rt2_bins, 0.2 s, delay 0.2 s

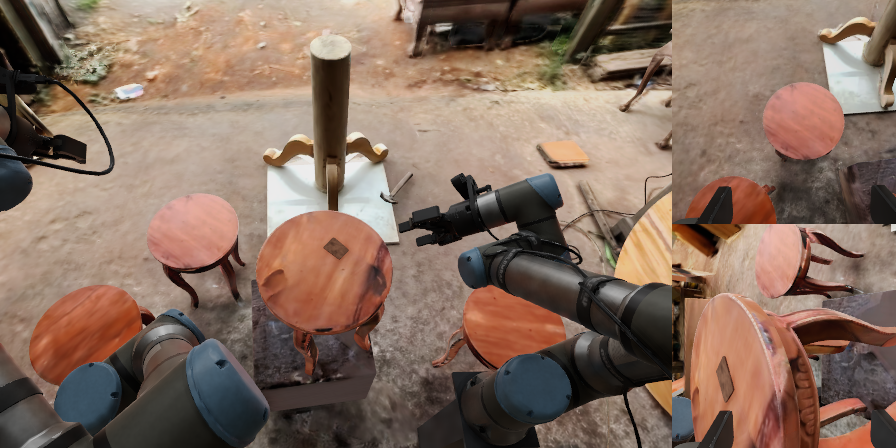R 344 -215 834, 6 80 -60, 8 -60 -80, 88. L 369 463 1074, 48 2 -88, 0 -100 -2, 88. Camera -161 -12 1646, 55 -4 -83, -3 -100 3

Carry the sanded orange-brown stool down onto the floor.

0 114 131 127 140 134 133 0 128 128 128 128 128 128 0
